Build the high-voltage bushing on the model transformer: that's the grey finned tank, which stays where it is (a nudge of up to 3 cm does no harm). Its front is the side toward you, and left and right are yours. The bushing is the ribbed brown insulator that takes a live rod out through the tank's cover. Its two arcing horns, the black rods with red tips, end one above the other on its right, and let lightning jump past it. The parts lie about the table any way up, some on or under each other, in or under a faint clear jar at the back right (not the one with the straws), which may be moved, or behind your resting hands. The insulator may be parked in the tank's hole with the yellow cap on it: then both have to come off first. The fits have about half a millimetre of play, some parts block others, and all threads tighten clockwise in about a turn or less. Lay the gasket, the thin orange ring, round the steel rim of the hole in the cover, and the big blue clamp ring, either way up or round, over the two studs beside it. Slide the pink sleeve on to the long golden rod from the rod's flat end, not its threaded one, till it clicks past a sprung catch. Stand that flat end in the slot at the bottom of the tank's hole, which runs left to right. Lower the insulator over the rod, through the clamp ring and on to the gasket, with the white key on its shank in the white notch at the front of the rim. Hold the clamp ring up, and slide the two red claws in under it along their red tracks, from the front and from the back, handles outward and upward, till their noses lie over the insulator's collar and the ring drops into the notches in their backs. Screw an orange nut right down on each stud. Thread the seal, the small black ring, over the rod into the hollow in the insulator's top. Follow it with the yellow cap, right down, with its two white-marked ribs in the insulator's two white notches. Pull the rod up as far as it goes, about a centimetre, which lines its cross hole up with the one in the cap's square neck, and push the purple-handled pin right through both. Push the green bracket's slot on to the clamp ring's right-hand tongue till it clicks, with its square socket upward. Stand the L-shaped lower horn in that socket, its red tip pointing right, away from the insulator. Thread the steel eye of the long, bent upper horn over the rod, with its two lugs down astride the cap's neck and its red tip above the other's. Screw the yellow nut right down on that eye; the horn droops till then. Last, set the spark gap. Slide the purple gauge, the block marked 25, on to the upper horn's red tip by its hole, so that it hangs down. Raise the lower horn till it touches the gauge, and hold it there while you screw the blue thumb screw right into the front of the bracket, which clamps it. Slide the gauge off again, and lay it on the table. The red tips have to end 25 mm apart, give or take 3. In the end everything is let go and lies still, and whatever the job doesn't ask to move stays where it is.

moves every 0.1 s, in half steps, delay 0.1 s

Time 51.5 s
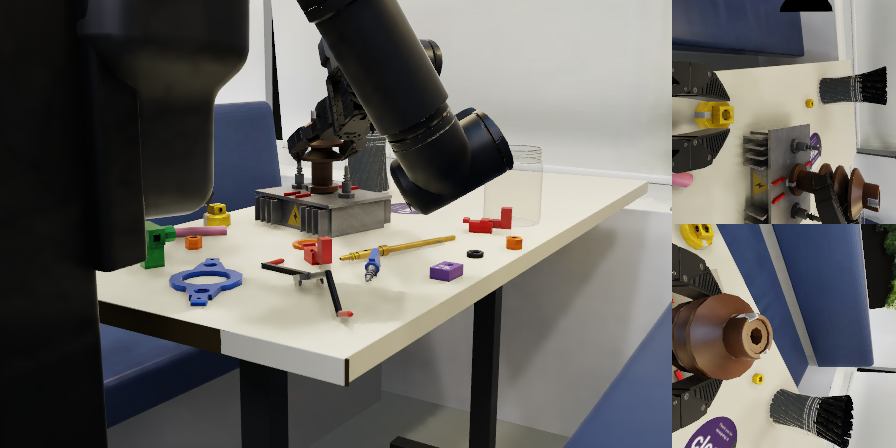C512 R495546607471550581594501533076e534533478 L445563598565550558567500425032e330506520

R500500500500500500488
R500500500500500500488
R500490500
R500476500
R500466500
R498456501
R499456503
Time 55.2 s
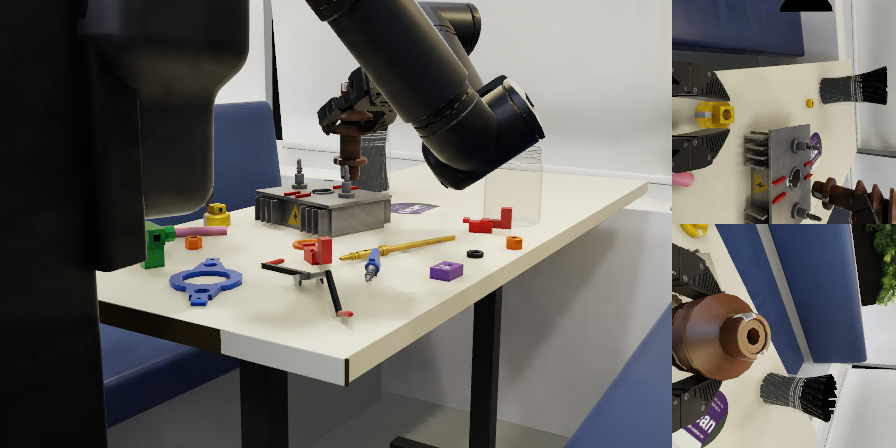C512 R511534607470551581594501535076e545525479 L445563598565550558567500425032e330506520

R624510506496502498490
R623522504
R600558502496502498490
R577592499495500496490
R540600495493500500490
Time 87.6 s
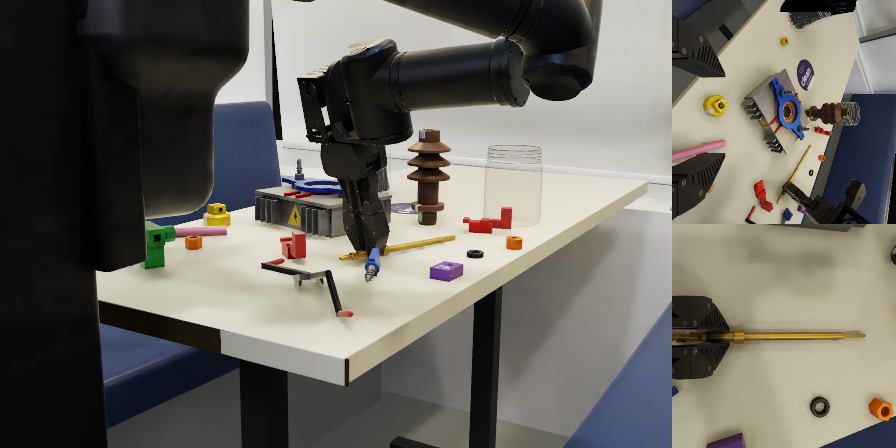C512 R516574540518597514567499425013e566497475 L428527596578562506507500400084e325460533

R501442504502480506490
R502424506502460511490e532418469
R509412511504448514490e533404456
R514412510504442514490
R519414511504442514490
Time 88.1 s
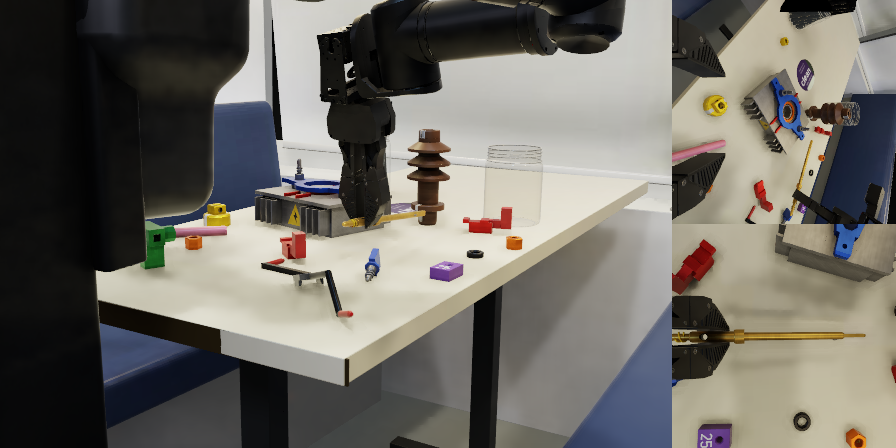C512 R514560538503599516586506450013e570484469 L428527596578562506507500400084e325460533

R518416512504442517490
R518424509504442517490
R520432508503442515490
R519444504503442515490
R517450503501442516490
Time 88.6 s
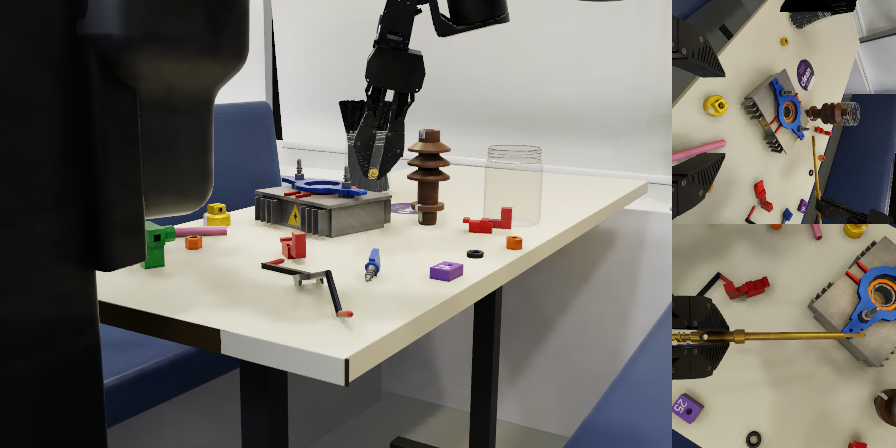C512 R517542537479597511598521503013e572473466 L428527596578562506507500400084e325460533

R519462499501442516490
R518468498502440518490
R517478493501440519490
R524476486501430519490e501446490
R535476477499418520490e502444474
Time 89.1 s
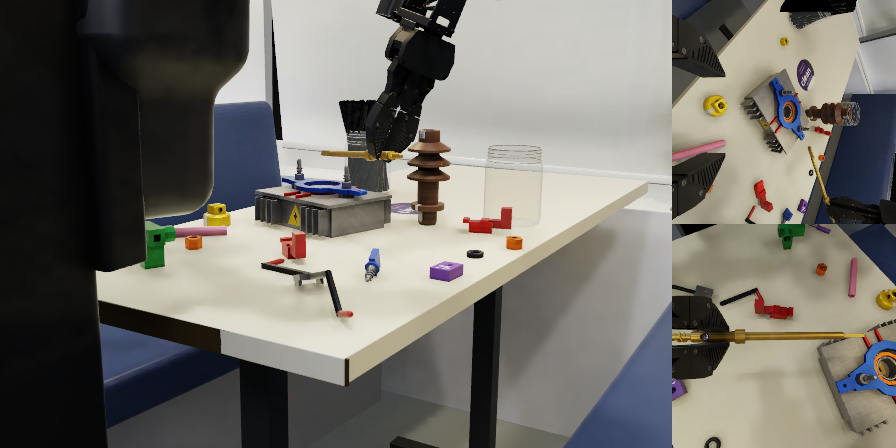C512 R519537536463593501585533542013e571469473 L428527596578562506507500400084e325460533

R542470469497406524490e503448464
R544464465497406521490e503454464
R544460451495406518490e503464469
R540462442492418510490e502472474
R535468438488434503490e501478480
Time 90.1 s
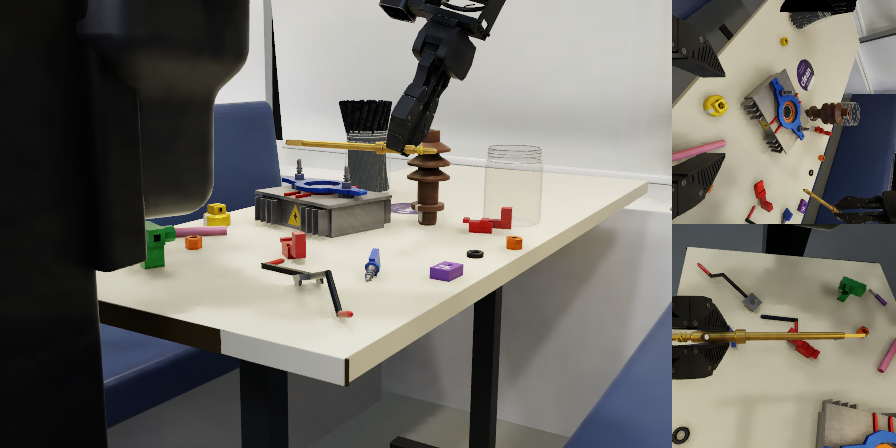C512 R525534532457588479549543576013e572462469 L428527596578562506507500400084e325460533

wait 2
L502520489502498506500
L507540478501496512500
L513574455496494519491
L515596444493492526491
L522606432493494529486
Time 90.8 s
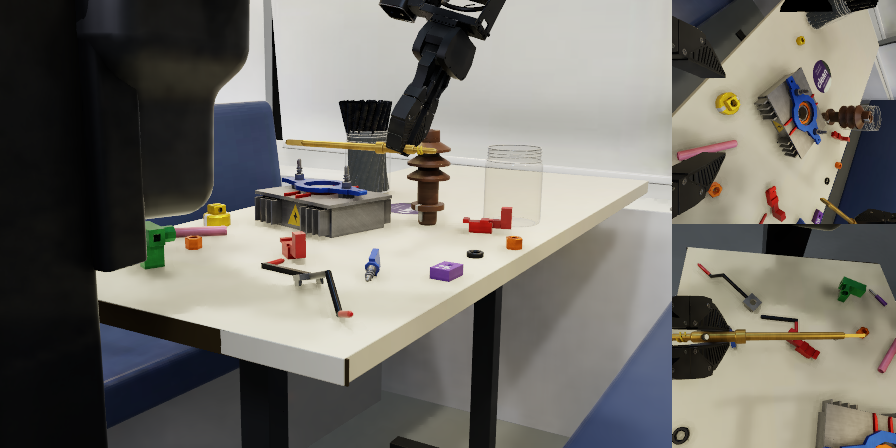C512 R525534532457588478549543576013e572462469 L429537592571570510512501401081e325460535

L522606432493494529490
L520598433493494526488
L518590440495494525491e525528580
L513564455495496518492e524524564
L508542466496500512500
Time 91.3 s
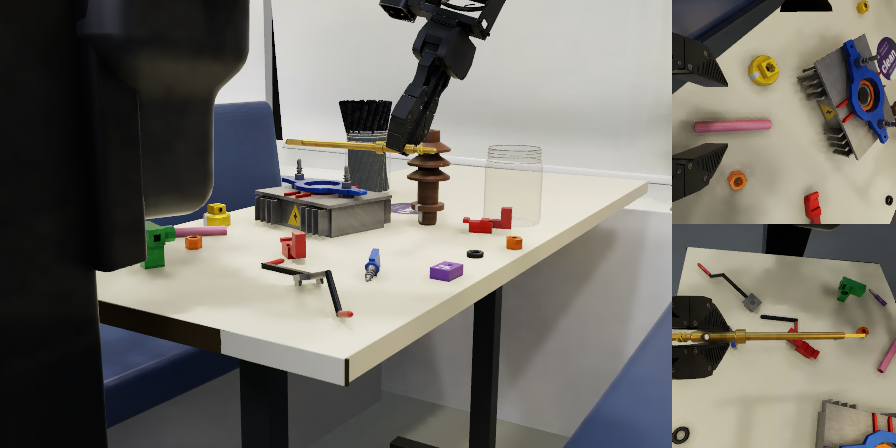C512 R525534532457588479549543576013e572462469 L433560580553584512520501402065e329464549

L503520486
L502506492
hold
hold
L502506499500500500492
L502512499500500500492
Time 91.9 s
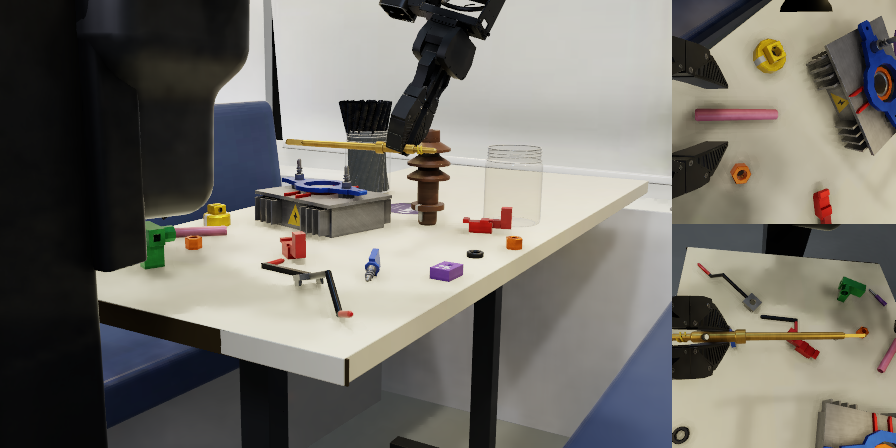C512 R525534532457588479549543576013e572462469 L435565576549587510520501402060e331467555

L507524500500500500476
L511534502500498500479
L514536500497500499482
L513534501497500499491
L508520502
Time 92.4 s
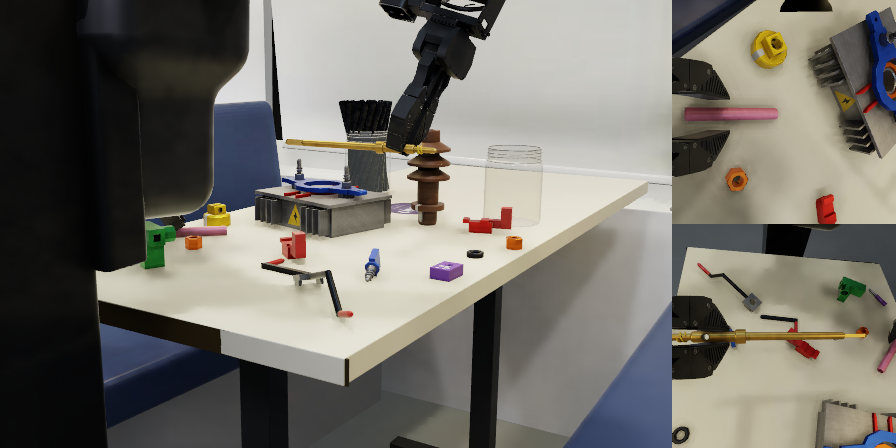C512 R525534532457588479549543576013e572462469 L437572576549586510520500402035e333471559

L500510500
L498502501501500502474
L499502498501500502475
L500502500500500500481
L498502501500500500491
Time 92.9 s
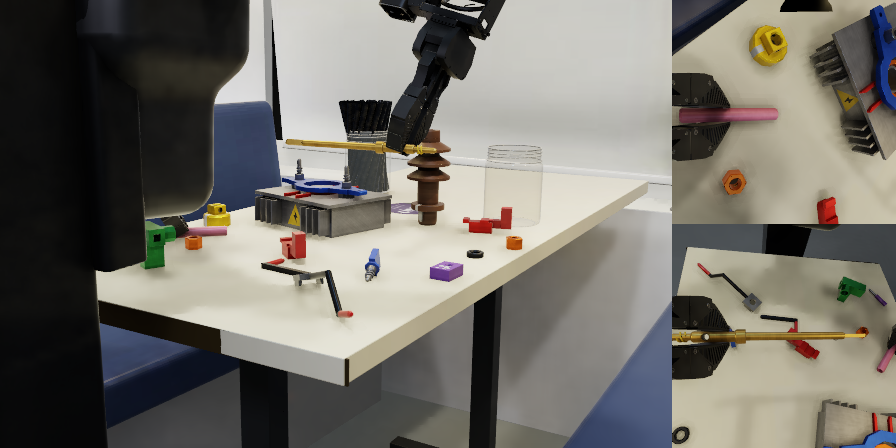C512 R525534532457588479549543576013e572462469 L438573576549587510520500402016e334473561

L498502501500500500491
L498502501500500500492
L498488501
L498472501
L508442504504518499490
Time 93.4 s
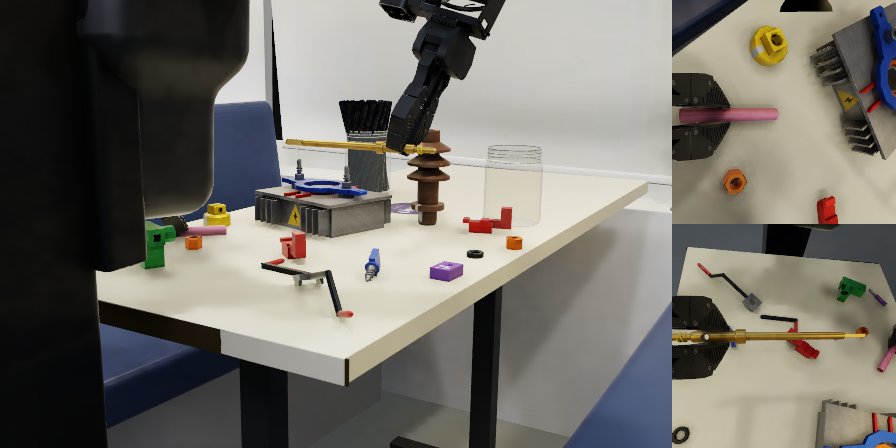C512 R525534532457588479549543576013e572462469 L438572576549587509520499402016e334472561

L518424509506536498490
L528410520511550498490
L530406523511558498490
L534404523509560496490
L534406525512560497490
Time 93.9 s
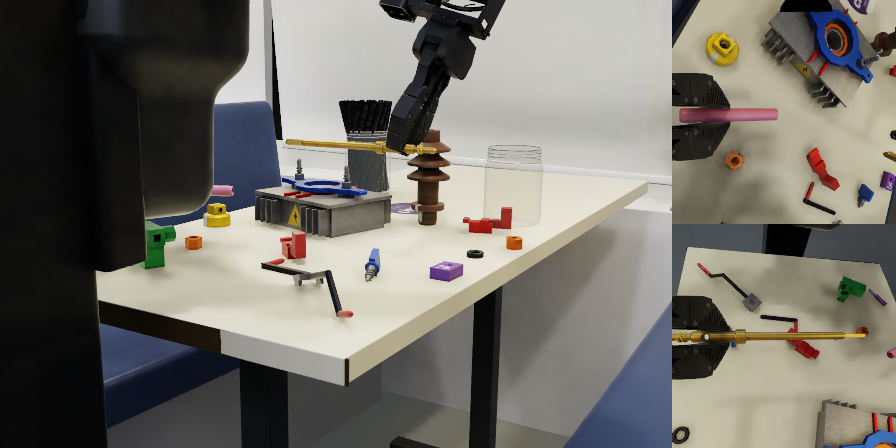C512 R525534532457588479549543576013e572462469 L442553577550586492479503402016e335471562

L542420515509552496490
L547434505508542497490
L538462499505522497490
L527484497502506496490
L509498496
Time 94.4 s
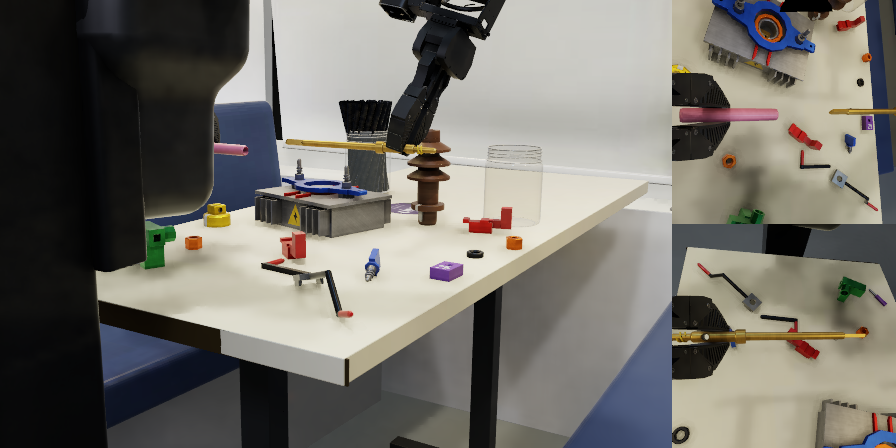C512 R525534532457588479549543576013e572462469 L451538578546586480447509416016e341475571

L506500498
hold
hold
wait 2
R475510517
R449520532
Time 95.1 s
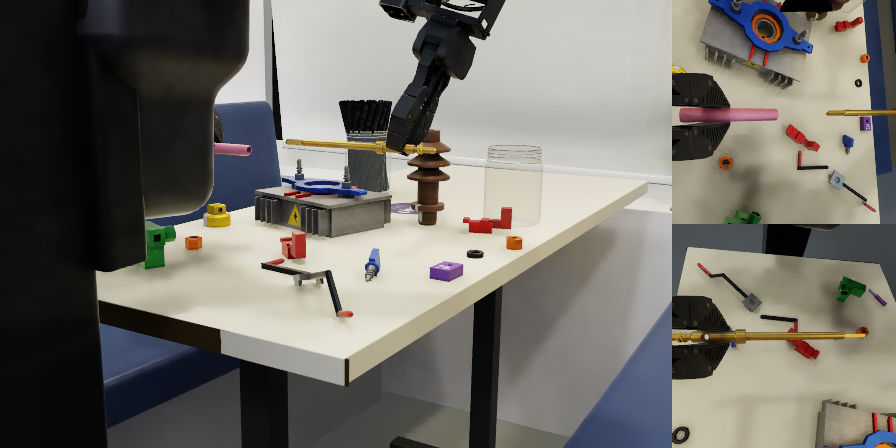C512 R525534532457588479549543576013e572462469 L452538578547586479447509416016e342476572

R435524536
R436526538
R462516523
R484506506
hold
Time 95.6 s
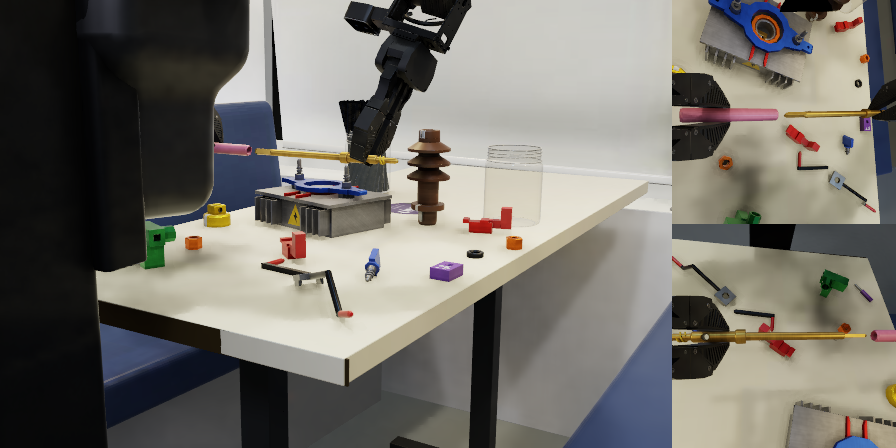C512 R512539540457588479548542577013e569465482 L452538578547586480447509416016e342476572

hold
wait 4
L503500498
L507500496
L510500493
L512500492
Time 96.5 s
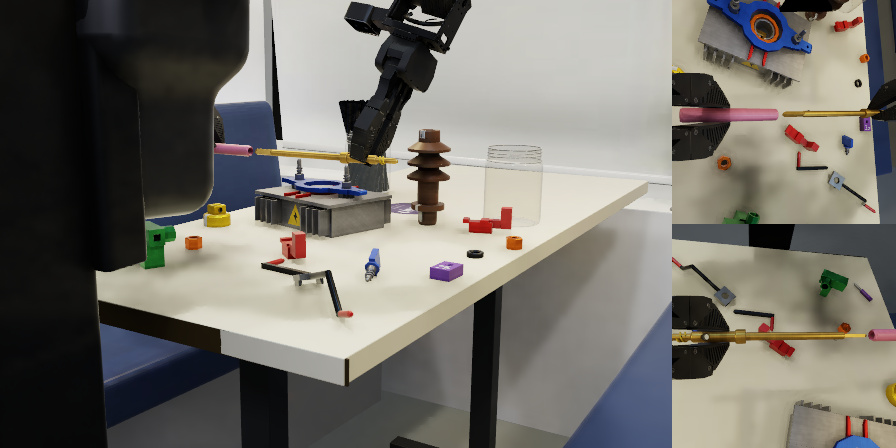C512 R512539540457588479548542576013e569465482 L453538577547586480447509416016e343476572

L512500492
L510500493
L510500493
L510498493
L512498492
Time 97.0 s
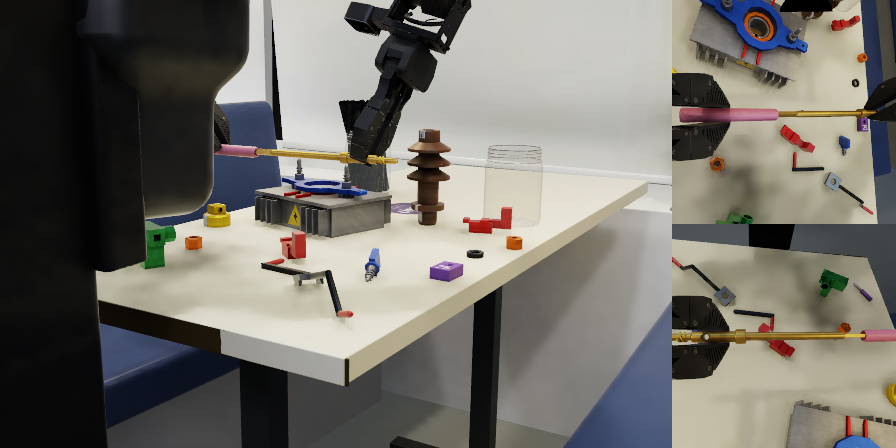C512 R512539540457588479549542576013e569465482 L456538576547586480447509416016e345478574

L512498492
L510498493
L510500493
L510500493
L512498492
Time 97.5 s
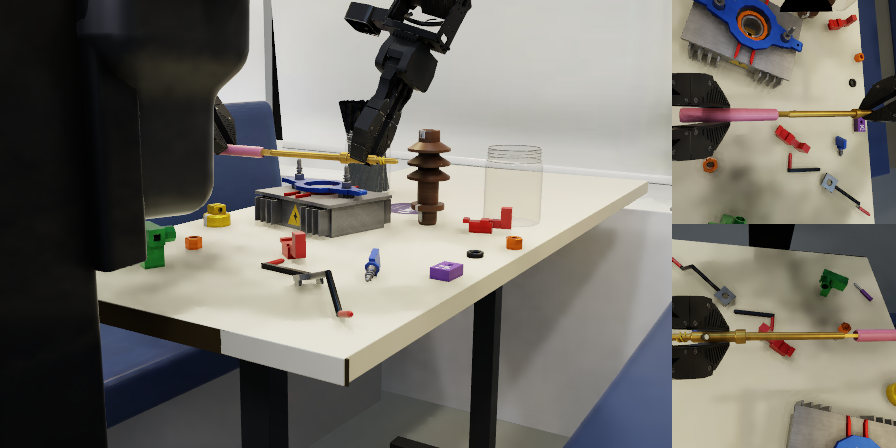C512 R512539540457588479549542576013e569465482 L458538574547586480447509416016e347479577

L512498492
L512498492
L510500493
L510500493
L510498493
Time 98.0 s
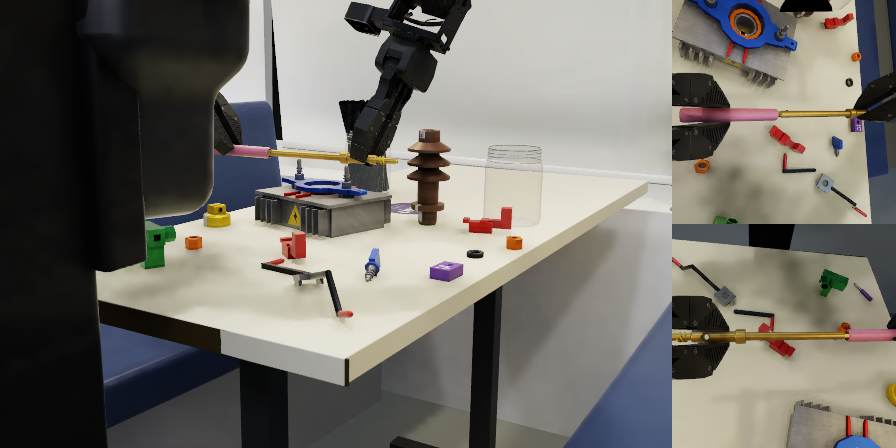C512 R512539540457588479549542576013e569465482 L461538572547586480447509416016e350480579

L510498493
L510498493
L512500492
L507500496
hold
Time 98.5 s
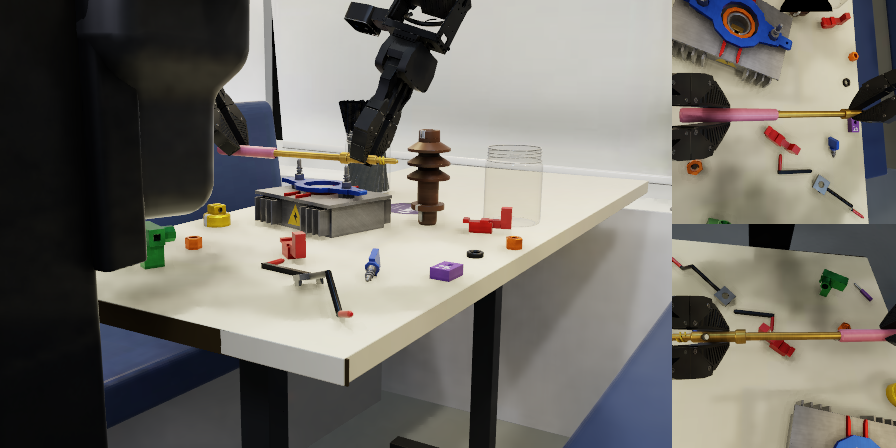C512 R512539540457588479549542576013e569465483 L464538571547586480447509416016e353481581

hold
hold
R490500507 L510500493
R478500515 L522500485
R471500517 L530498480
R471500517 L530496480
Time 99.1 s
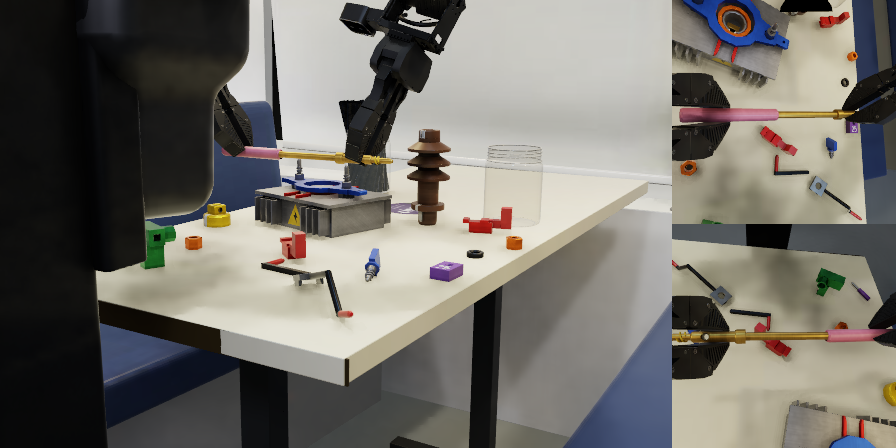C512 R510539542457588479549542576013e568465485 L466538569546586480447509415016e356483583

R472500519 L528496481
R472500519 L529498483
R472500519e488488525 L531498482
R472500519e487484523 L531498482
R480498516 L524496486
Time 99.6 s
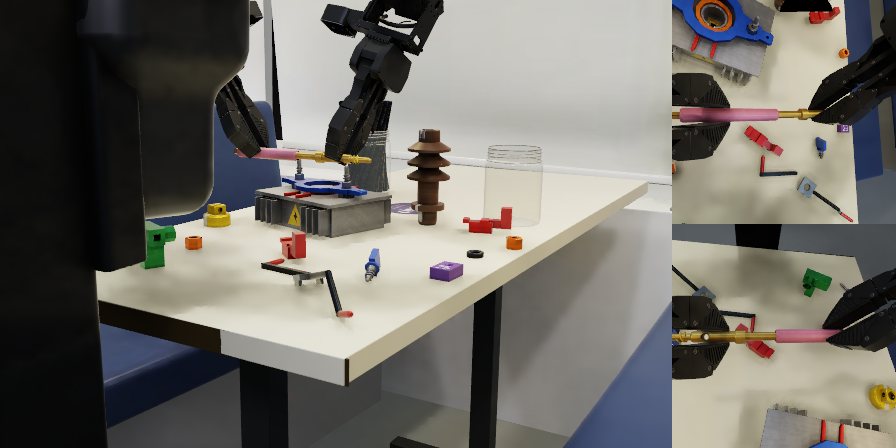C512 R502539546457588478548543576013e565466492 L473538565546586480447509416016e365486588

R485498513 L519496489
R488500511 L516498492
R488500508 L513498491
R493500504e498486501 L508498494
R495498503e501484497 L507496496
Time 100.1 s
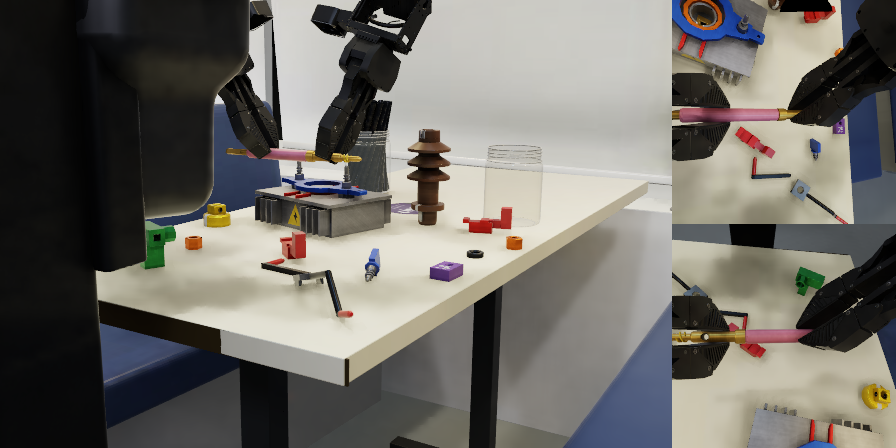C512 R499539548457588478549543576013e562465496 L476538563546587480447509415016e370487590

R498498504 L507494496
R498498504 L507494496
R495498503 L507496496
R495498503 L507496496
R497498502 L507496496
R497498502 L507496496
R495498503 L507496496499500498514
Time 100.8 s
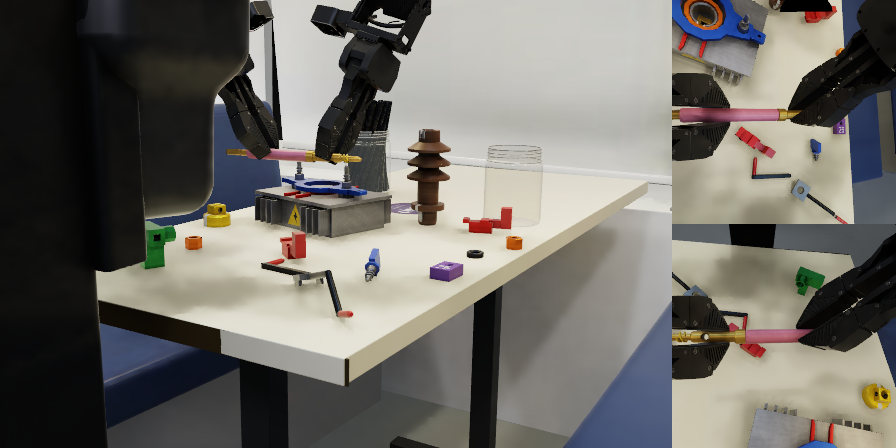C512 R499539548457588478549543576013e562463496 L476539563546587480447508415016e370488590

R495498503 L507496496499500498510
R497498502 L507496496501500497508
hold
hold
hold
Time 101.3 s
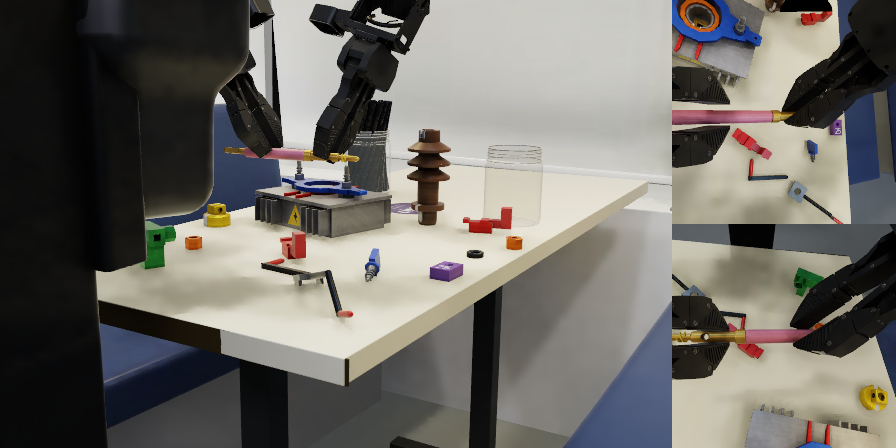C512 R498539548457588478548543576013e562463496 L478538562547586481448510415025e370487590

hold
L492488503
L484474506
L468460521499496498505
L454454531498490494505
R500482514507490496490e492466506 L428466554496476486517
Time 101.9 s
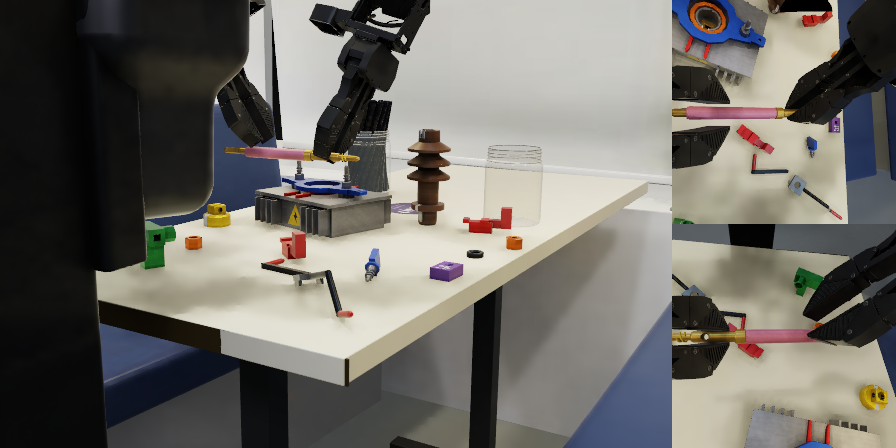C512 R499539548457588478548543576013e562462497 L473532564548585480449508414027e364483586

R499464527513480491490e483446514 L408484567492466481515
R501436548521462481490 L395498573489460481524
R500420558525452476490 L394498569488462482517
R497410564528448474490 L392502568486462483524
R500410565528448474490 L392500573487460480517e462418376
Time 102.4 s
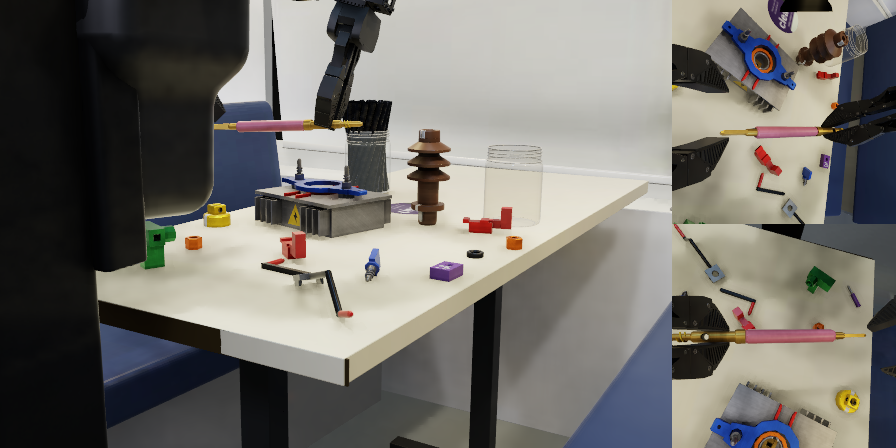C512 R499525559474595483528524593013e556448500 L451527580567573490477508403054e332464556

R502418564528448474490 L397502569488462482523e480438402
R502428561531450474490e477462501 L401504564487464485516
R500446550533452478490e493480493 L429502545491474487515
R495458542534452482490 L452502530494482492508
R498470537535452481490 L479500512498492497500
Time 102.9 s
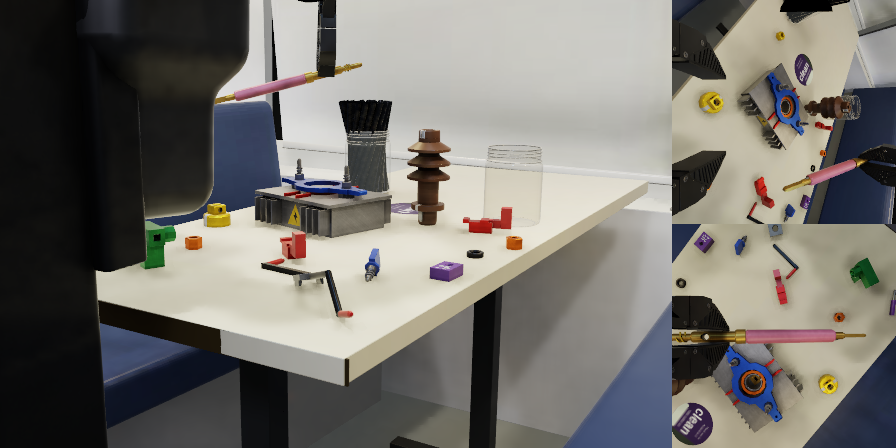C512 R499508574499600505485495599013e550437501 L430526594578562505505501400081e327453536

R500478536537452483490 L490500507
R500488529537452483490 L497498502
R502492528538454484490
R500498524536454485490e536528464
R500500522536454485490e538534463
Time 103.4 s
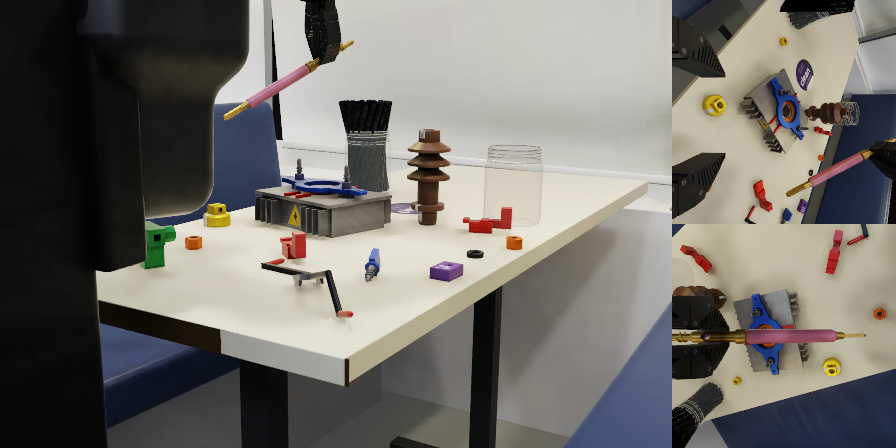C512 R498503583505593536446472579013e555436493 L428526595578562506507500400084e327452534

R497504521537452487490
R498504523537452487490
R502506521536454485490
R502506521536456485490
R500506522535456488490
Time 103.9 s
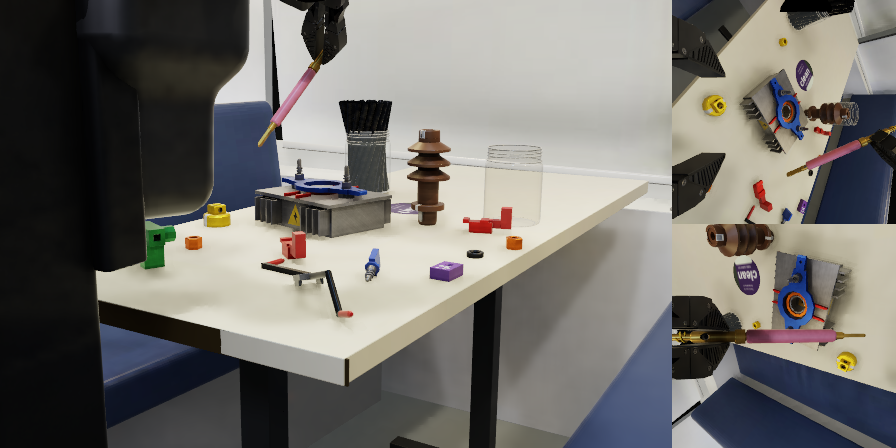C512 R497502591491572569413461530013e564444483 L428526595578562506508500400084e327452534

R501504523535454488490e524546472
R504504524537454487490e522548476
R506502527537456487490
R505504525537456487490
R505504525537456487490
